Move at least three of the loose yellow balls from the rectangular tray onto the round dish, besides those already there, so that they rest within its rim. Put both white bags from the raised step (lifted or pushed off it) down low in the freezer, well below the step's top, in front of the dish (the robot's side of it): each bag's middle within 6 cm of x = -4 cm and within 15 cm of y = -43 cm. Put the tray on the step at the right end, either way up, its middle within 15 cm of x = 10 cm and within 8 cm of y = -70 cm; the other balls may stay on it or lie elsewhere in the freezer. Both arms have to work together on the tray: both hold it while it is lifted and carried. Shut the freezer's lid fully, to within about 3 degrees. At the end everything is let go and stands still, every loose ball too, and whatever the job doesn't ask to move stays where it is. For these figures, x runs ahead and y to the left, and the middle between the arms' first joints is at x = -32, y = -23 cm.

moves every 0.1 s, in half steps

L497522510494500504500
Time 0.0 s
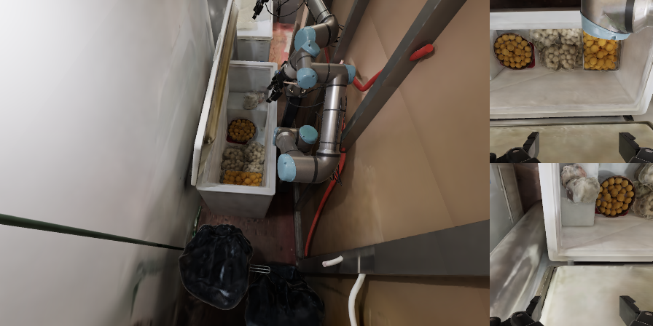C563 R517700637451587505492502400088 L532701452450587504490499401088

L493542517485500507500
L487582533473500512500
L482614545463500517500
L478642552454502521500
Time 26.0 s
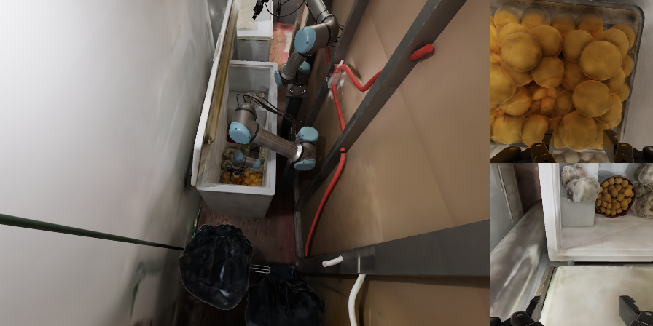C563 R517700637451587505492502400088 L482877419487599507401488496058

L489562507
L492546505502500500460
L494530504500500500460
L496518504500500500460
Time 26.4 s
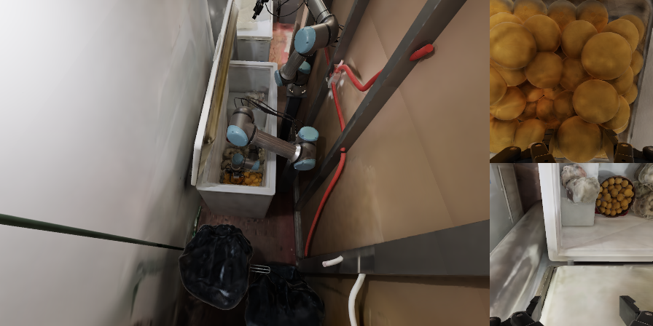C563 R517700637451587505492502400088 L481883420487599507401487496054

L498508502
L500506502500500500460
L500504502500500500460
L500504500500500500460
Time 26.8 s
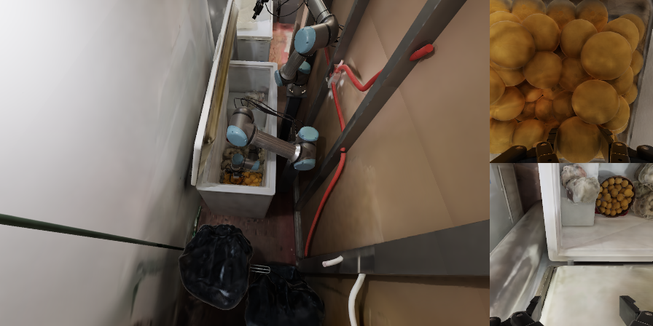C563 R517700637451587505492502400088 L481884420487599507401487496050

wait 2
L502480500
L506458498
L507422519
L503392538
L502396578500488498490
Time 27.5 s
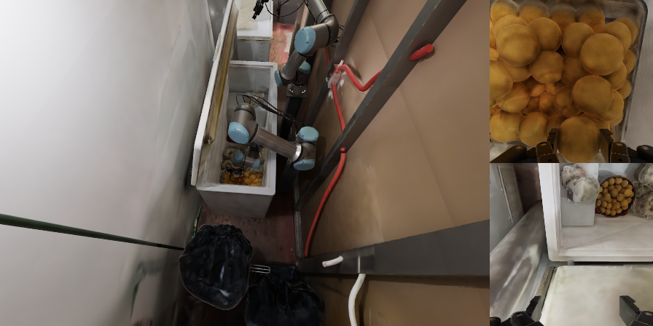C563 R517700637451587505492502400088 L482876422487599507401488495050

L501408610502476498490
L504438633502460496490
L505466643502450494490
L504486651502442494490
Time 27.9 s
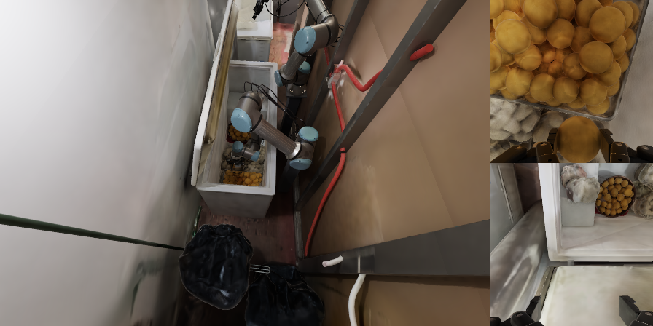C563 R517700637451587505492502400088 L483868436488599506402490481050

L506500653500438494490
L502510661500436494490
L499516668500436494490
L494524676502438494490
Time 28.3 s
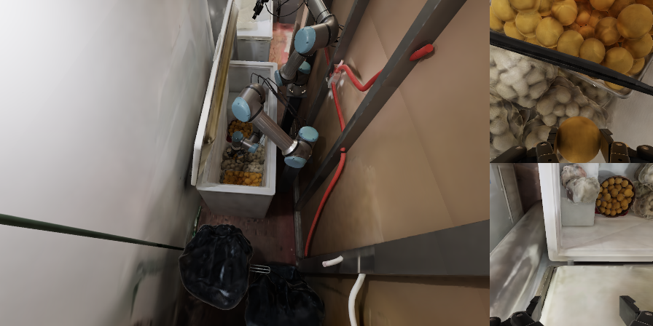C563 R517700637451587505492502400088 L483869455490599504410492456050

L492532682502440494490
L490540684502444494490
L486546685500446494490
L483548687500450494490
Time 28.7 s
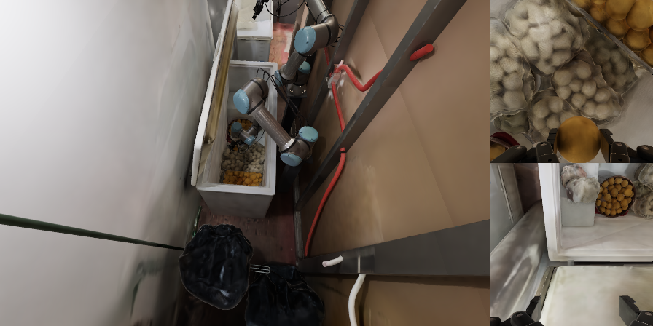C563 R517700637451587505492502400088 L482873477492600502423495436050

L483550687500450494490
L481552687500452494490
L481552687500452496490
L481552687500452496490
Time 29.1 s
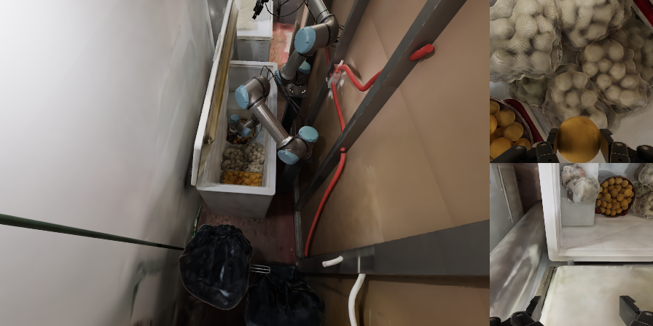C563 R517700637451587505492502400088 L479879499494600501438497422050

L481552687500452496490
L481552687502452494490
L481552687502452494490
L483552687502452494490
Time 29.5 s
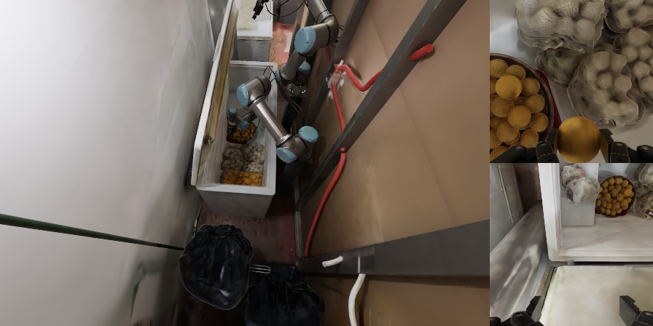C563 R517700637451587505492502400088 L477886521496600500455498411050

L483552687502452494490
L483552687500452494490
L483552687500450494490
L486564681500454494490
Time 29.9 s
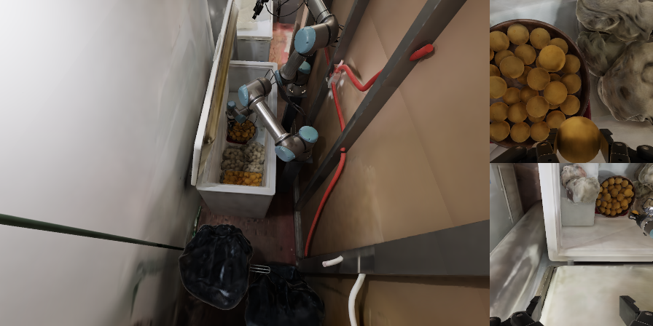C563 R517700637451587505492502400088 L475892544498600500474499403050

L487576673500456496490
L493604648502468496490
L496630624502478498490
L501636590502486498490
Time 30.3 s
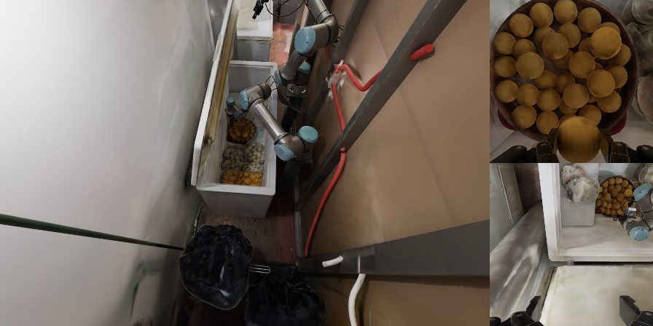C563 R517700637451587505492502400088 L473904562500600500488500401050

L503636564500492498490
L503618538
L504600522
L503568512500500500514
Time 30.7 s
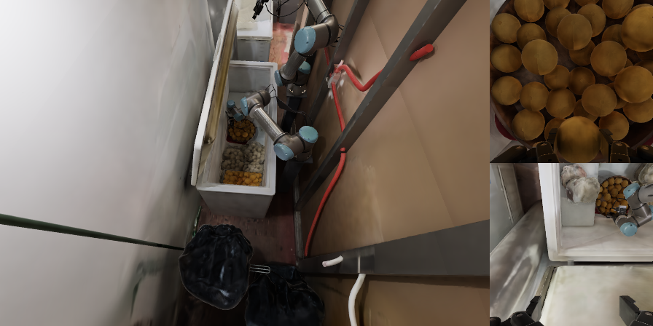C563 R517700637451587505492502400088 L473918568500600500491500400050

L502544506500500500512
L502524504500500500512
L502512502500500500512
L500506502500500500511
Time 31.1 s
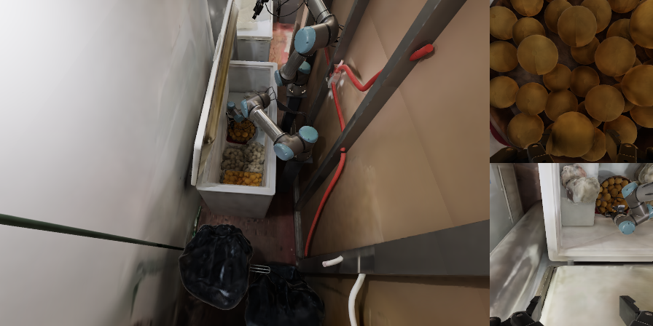C563 R517700637451587505492502400088 L474922568500600500491500400062

hold
hold
hold
hold
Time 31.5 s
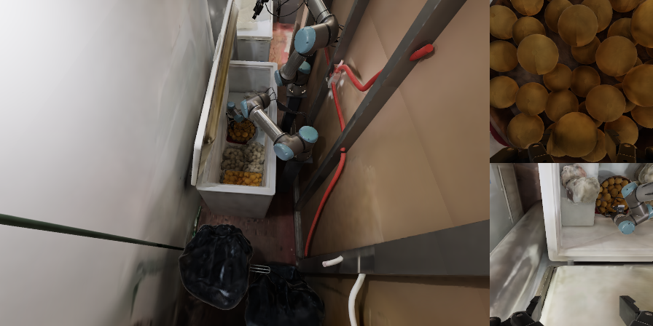C563 R517700637451587505492502400088 L473923569500600500491500400062

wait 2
R496524504490504497500 L500476500
R489548509482508497500 L500452500
R481594515467516491493 L499408488
R475632518455524488493 L496370478
R469662518449530484488 L496348452502500500507
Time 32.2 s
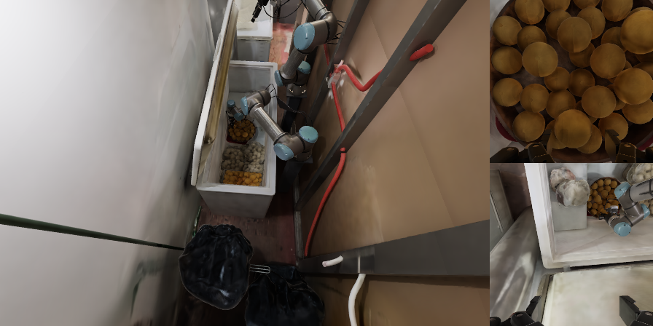C563 R515709639453588498487490401085 L474914567500600500491500400062

R467682515445534480488 L496336427500500500507
R469692510448536474489 L502352394500500498507
R472698504452538470490 L508372366498500498507
R474702498458540469489 L514398341496500496500
